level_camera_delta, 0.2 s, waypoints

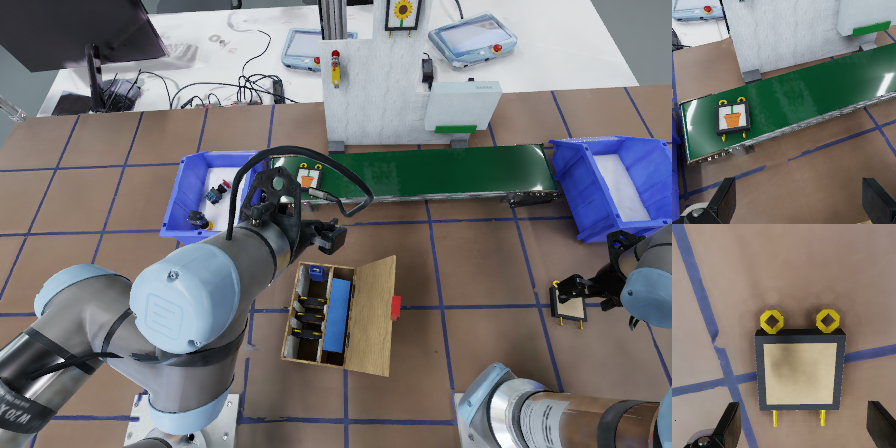R 522 759 129, -3 98 -17, 98 0 -19, 87. L -72 474 233, 21 76 61, 95 0 -33, 88. Camera 814, -5 91 41, 100 6 0

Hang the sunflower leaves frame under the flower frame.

R499539493500500500501 L500500500500500500500
